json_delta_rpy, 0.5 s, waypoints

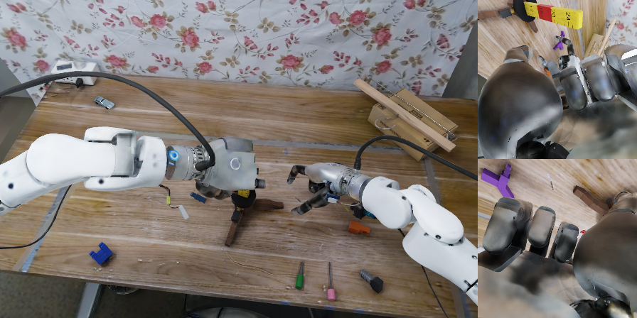R 511 -146 108, -7 62 -78, -100 -6 5, 74, tips 22 -118 250, 20 -208 249, 29 -143 144, 51 -138 138, 63 -148 117. L 432 -10 266, 44 1 -90, 36 -92 17, 32, tips -44 149 230, -42 190 229, -14 157 133, 6 159 130, 23 168 117. Camera 36 -36 891, 60 4 -80, 6 -100 0

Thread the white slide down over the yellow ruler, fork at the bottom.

{"right": {"position": {"x": -38.7, "y": -153.3, "z": -16.4}, "rotation": {"roll": -12.4, "pitch": 1.7, "yaw": -11.0}, "grip": 0.62, "thumb": {"thumb_x": 2.3, "thumb_y": -5.7, "thumb_z": -0.5}, "index": {"index_x": 2.8, "index_y": 7.3, "index_z": 0.0}}, "left": {"position": {"x": 0.0, "y": 0.0, "z": 0.1}, "rotation": {"roll": 0.1, "pitch": 0.0, "yaw": 0.1}, "grip": 0.36, "thumb": {"thumb_x": 0.1, "thumb_y": 0.3, "thumb_z": -0.1}, "index": {"index_x": 0.2, "index_y": -0.6, "index_z": -0.1}, "middle": {"middle_x": 0.0, "middle_y": 0.1, "middle_z": -0.1}, "ring": {"ring_x": 0.0, "ring_y": -0.1, "ring_z": 0.1}}}
